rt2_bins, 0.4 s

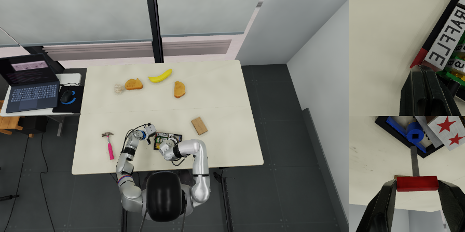R 278 -66 108, 30 -35 -89, 82 56 6, 44. L 355 69 34, 27 -61 -74, -93 -38 -2, 0. Camera 68 -35 1104, 35 -2 -94, -7 -100 0

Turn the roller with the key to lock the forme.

0 127 128 119 128 128 128 156 128 128 128 128 128 128 255
